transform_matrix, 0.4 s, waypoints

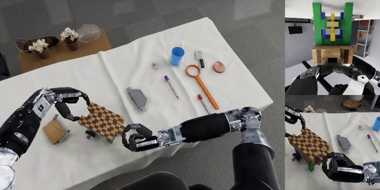R 314 -18 118, 76 65 1, -65 76 0, 0, tips 27 31 139, 16 53 137, 2 26 75, -14 30 76, -32 34 79. L 448 95 115, -50 -39 -77, 62 -79 0, 52, tips -16 10 142, -6 85 138, 6 33 70, 22 35 69, 39 39 69. Camera 125 -7 764, 41 -18 -89, -39 -92 1
right matrix: 0.007 -0.652 0.758 0.314 0.000 0.758 0.652 -0.018 -1.000 -0.005 0.006 0.118; gripper: 0.000; thumb: 0.027 0.031 0.139; index: 0.016 0.053 0.137; middle: 0.002 0.026 0.075; ring: -0.014 0.030 0.076; little: -0.032 0.034 0.079
left matrix: 0.607 0.615 -0.502 0.448 0.475 -0.788 -0.392 0.095 -0.637 -0.001 -0.771 0.115; gripper: 0.052; thumb: -0.016 0.010 0.142; index: -0.006 0.085 0.138; middle: 0.006 0.033 0.070; ring: 0.022 0.035 0.069; little: 0.039 0.039 0.069

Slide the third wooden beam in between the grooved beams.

right matrix: 0.007 -0.652 0.758 0.317 -0.001 0.758 0.652 -0.015 -1.000 -0.005 0.005 0.118
left matrix: 0.607 0.616 -0.502 0.448 0.475 -0.788 -0.391 0.095 -0.637 -0.001 -0.771 0.115; gripper: 0.058; index: -0.006 0.084 0.138
